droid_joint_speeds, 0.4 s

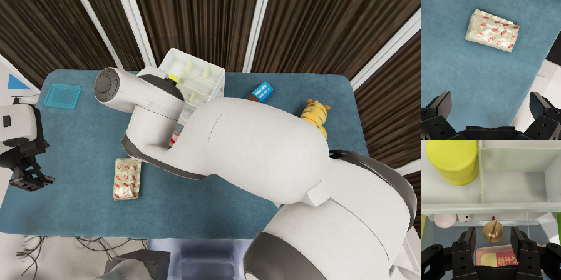R joints 20 29 25 -100 -45 128 48, 553 168 178, 37 -18 -91, -39 -92 2, 40. L joints 15 -43 9 -150 6 108 39, 298 395 337, 2 1 -100, -90 -44 -2, 85. Camera 186 -4 850, 37 4 -93, 8 -100 -1

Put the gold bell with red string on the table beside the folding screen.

[0.01, 0.00, -0.02, 0.00, 0.01, 0.01, 0.00, 0.53, 0.00, 0.00, 0.00, 0.00, 0.00, 0.00, 0.00, 0.00]
